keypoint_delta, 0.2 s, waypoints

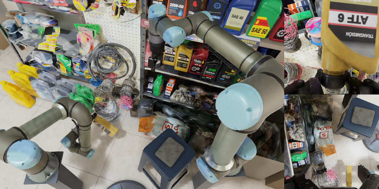R 78 739 725, 5 100 -2, -47 0 -88, 87. L -386 1368 778, 55 12 82, -32 94 8, 45. Camera 1635, 0 81 59, 100 0 0

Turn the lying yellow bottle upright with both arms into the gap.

R500500499503500505497501498 L578392518534449486503524491
